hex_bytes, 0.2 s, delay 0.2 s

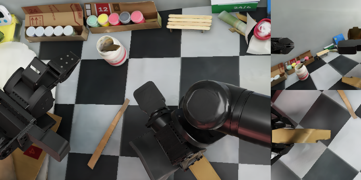R -124 803 92, -2 100 0, 85 2 53, 40. L -325 609 260, 52 41 75, -39 89 -22, 0. Camera 852, -28 92 28, 96 29 0

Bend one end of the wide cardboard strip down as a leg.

9007F477F89288F7BBFFF8107EA81C7E7811881FFF
